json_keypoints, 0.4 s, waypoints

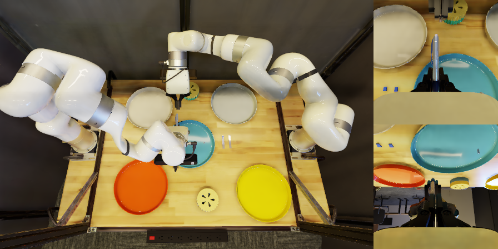R 110 72 190, -79 0 -62, 0 -100 0, 1. L 28 79 135, 61 0 -79, 0 -100 -1, 10. Camera -306 39 1015, 37 -1 -93, 0 -100 0
{"right": {"points": [204.8, 72.6, 263.6, 110.2, 82.9, 189.8, 110.3, 61.7, 189.8]}, "left": {"points": [-45.7, 78.4, 229.3, 27.9, 64.1, 134.5, 28.0, 93.7, 134.7]}}

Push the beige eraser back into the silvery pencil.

{"right": {"points": [199.6, 77.4, 258.4, 104.8, 87.6, 184.8, 104.9, 67.6, 184.7]}, "left": {"points": [-45.7, 78.3, 229.4, 27.9, 67.0, 134.5, 28.0, 90.8, 134.7]}}
